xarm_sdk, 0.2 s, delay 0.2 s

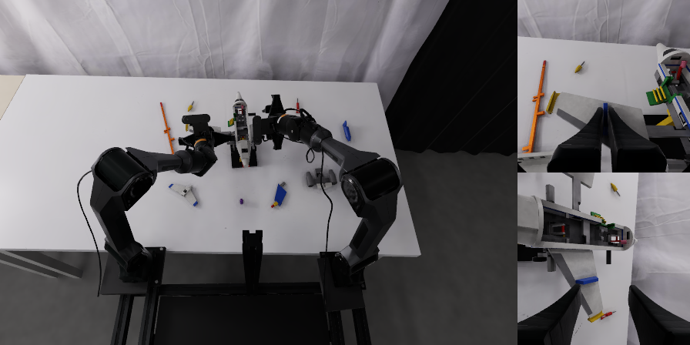R 424 -60 176, 65 38 -66, 69 7 72, 53. L 413 138 130, 85 10 -51, 12 -99 1, 5. Camera -191 -29 918, 49 -1 -87, 2 -100 2
right.set_servo_cartesian([423.9, -60.2, 176.2, 132.6, -12.5, 109.3])
right.set_gripper_position(447)
left.set_servo_cartesian([413.2, 137.5, 129.6, 179.3, -59.4, 7.7])
left.set_gripper_position(41)

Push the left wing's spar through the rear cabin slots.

right.set_servo_cartesian([423.9, -60.2, 176.3, 132.6, -12.5, 109.3])
right.set_gripper_position(446)
left.set_servo_cartesian([414.5, 128.6, 130.6, 180.0, -59.7, 7.1])
left.set_gripper_position(0)
